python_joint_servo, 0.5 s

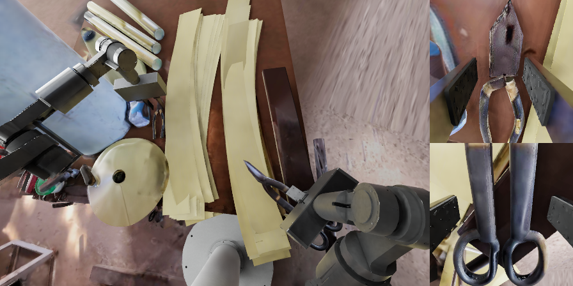R joints 123 -105 -94 -110 -17 143 -58, 324 -212 126, 1 0 -100, 82 -57 1, 79. L joints -140 -85 139 -45 -38 83 -43, 654 359 30, -1 0 -100, 25 -97 -1, 41. Camera 301 -65 694, 30 19 -94, 16 -98 -15
right.servo_j([2.147, -1.825, -1.633, -1.926, -0.303, 2.499, -1.016])
right.gripper.move(0.079)
left.servo_j([-2.451, -1.487, 2.422, -0.783, -0.672, 1.456, -0.742])
left.gripper.move(0.041)

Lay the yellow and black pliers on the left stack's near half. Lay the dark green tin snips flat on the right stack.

right.servo_j([2.118, -1.804, -1.647, -1.908, -0.252, 2.459, -0.974])
right.gripper.move(0.040)
left.servo_j([-2.445, -1.503, 2.423, -0.734, -0.665, 1.417, -0.726])
left.gripper.move(0.000)
